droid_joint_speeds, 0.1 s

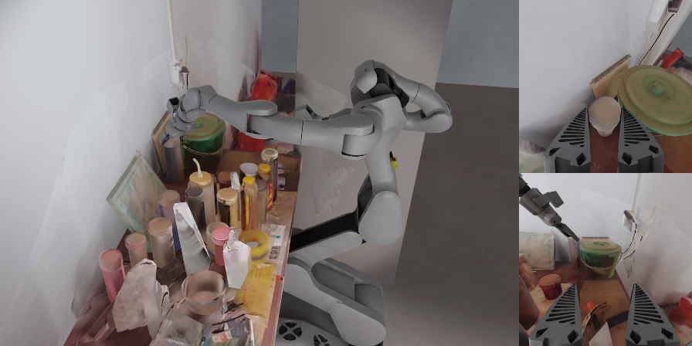R joints -144 1 9 -165 8 -23 -7, 350 -317 179, 92 -17 -36, -16 -98 7, 119. L joints -22 -1 96 -40 -89 45 -9, 736 -170 205, 45 -49 -74, -73 -68 0, 73. Camera 124 1501 1234, 12 -82 -56, -99 -15 0

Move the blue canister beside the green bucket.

[0.00, 0.00, 0.00, 0.00, 0.00, 0.00, 0.00, 0.01, 0.00, 0.01, -0.01, -0.02, -0.01, -0.01, 0.01, 0.28]
